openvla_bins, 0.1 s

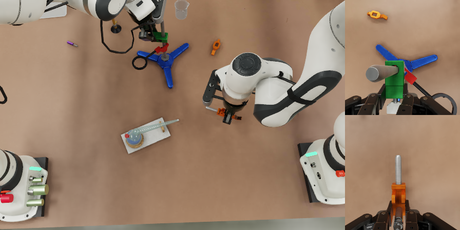R 204 -4 1079, 2 34 94, 35 -88 31, 22. L -67 -284 1049, 25 34 90, -14 94 -32, 31. Camera 1067, -2 -34 -94

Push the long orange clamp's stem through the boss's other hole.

128 127 128 128 128 128 0 128 124 118 130 129 127 0
